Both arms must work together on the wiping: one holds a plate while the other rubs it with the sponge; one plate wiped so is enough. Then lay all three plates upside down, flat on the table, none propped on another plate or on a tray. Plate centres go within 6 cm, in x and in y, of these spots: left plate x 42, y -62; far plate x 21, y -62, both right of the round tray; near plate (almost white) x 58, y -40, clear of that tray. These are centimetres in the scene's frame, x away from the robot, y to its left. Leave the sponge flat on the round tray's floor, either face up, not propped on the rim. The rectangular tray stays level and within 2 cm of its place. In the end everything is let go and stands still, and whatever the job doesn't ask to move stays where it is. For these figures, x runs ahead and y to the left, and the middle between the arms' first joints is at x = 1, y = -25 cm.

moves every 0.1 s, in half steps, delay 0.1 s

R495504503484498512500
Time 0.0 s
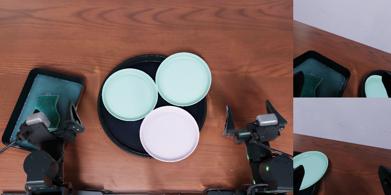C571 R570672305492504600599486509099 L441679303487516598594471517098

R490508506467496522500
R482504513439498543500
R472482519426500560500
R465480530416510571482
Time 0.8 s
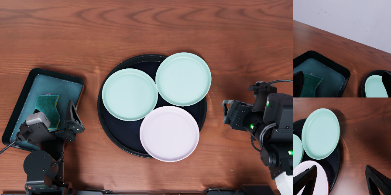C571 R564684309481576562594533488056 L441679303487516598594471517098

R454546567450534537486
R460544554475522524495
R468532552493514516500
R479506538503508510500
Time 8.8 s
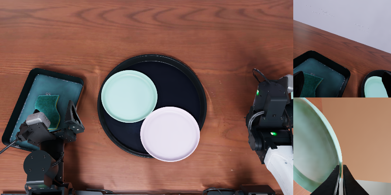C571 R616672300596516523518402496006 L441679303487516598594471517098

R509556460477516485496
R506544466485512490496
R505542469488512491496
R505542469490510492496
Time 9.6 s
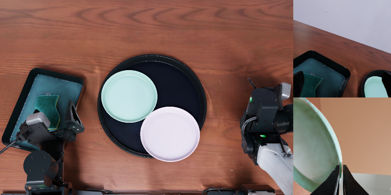C571 R617678298598512518513401497006 L441679303487516598594471517098

R501542474482502508540
R478546476489502521526
R458538483503504528500
R442540497531510533500
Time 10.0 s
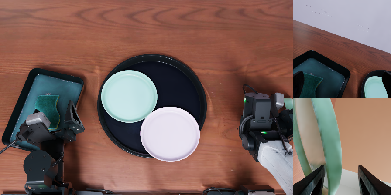C571 R615686292596525513521406528046 L441679303487516598594471517098

R438556505544514534500
R443574501541514534500
R449582496533514532500
R458580492521510527500
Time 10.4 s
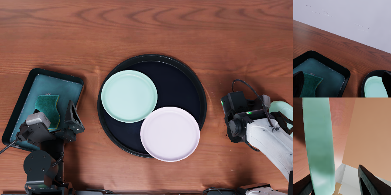C571 R605696293590541513539409515046 L441679303487516598594471517098

R465580488510508524500
R473574486504506519500
R480574482500504512500
R485564474496502505500
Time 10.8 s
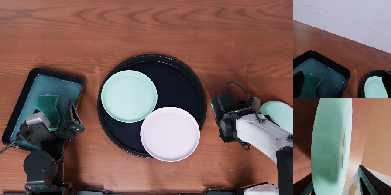C571 R600706294584552513551415509046 L441679303487516598594471517098

R487556470
R473536467496502500500
R459522466498502501500
R448508471502502503500
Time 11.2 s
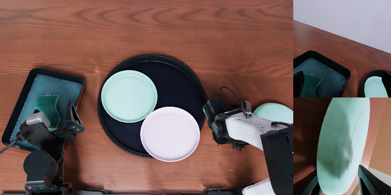C571 R595713292582556511555418513046 L441679303487516598594471517098

R441504484508504505500
R449494488509506504500
R460488487508508502500
R478492487509508499500
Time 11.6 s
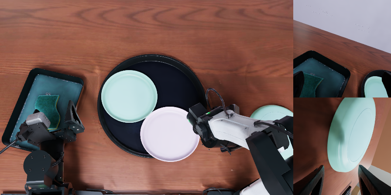C571 R584712290579560511559420514046 L441679303487516598594471517098

R494498490508506498500
R504502491504504495500
R507500491500500493500
R507500491499498491500
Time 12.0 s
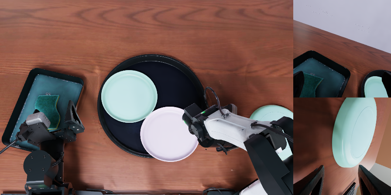C571 R582712289578562510561421510046 L441679303487516598594471517098

R509500492499498491500
R508500493499498491500
R509498495500498493500
R509498495500498493500
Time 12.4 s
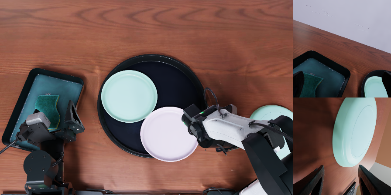C571 R582712289579560511560420510046 L441679303487516598594471517098

R509498495
R508500493
R504500495
hold
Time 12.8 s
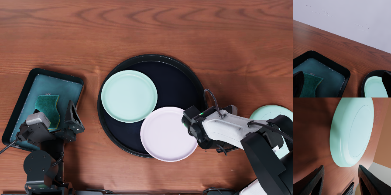C571 R583711289580559511558419510046 L441679303487516598594471517098

hold
hold
R495478499
R489454502
R475432494508518525500
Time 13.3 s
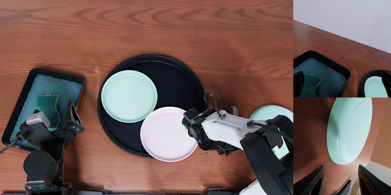C571 R585708285583555508554417516046 L441679303487516598594471517098

R459418490521536551500
R439448476527558584500
R426486465527572605500
R406498463522574619500
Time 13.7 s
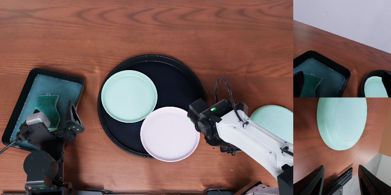C571 R580698282564577500577436492046 L441679303487516598594471517098

R385488471522570627500
R366458489526560634491
R352430502532552639491
R353440515532538625492
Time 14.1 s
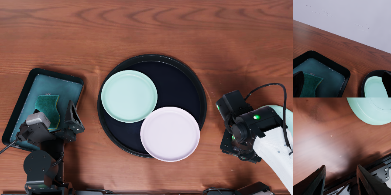C571 R566695277508600498589492456038 L441679303487516598594471517098

R358458524532524609500
R390498514515512572500
R425526498499506545500
R452518498496502525500
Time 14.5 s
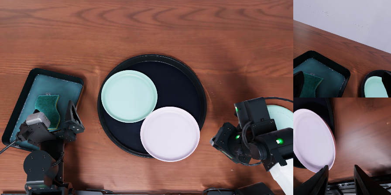C571 R551693281472595515580532449034 L441679303487516598594471517098

R471504499499500517500
R480492502501500513500
R481490504503498512500
R484490505504498511500
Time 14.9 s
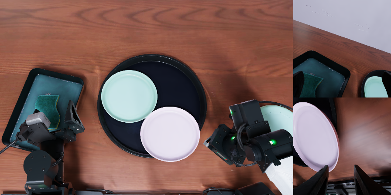C571 R548695280468594513577534447034 L441679303487516598594471517098

R484490505504498511500
R488494503502498508500
R491496501
R496498500
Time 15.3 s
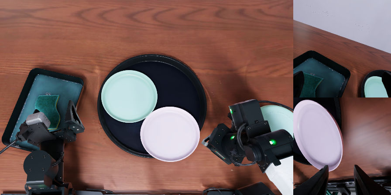C571 R546695281464592514576538447034 L441679303487516598594471517098

hold
hold
hold
hold
